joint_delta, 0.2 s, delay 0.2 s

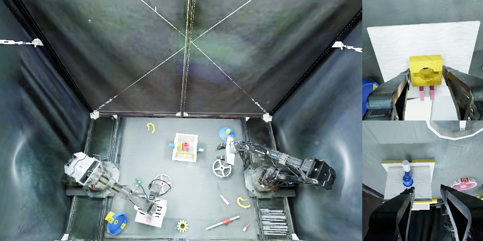R joints -37 -25 53 30 34 128, 126 -190 130, 7 56 -83, -99 10 -2, 35. L joints -27 6 22 -1 62 -105, -169 164 85, 1 2 -100, -22 -98 -2, 44. Camera -230 48 1236, 46 -3 -89, 0 -100 3

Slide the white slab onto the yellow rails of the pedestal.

R500500500500500500501 L611484419500581601487
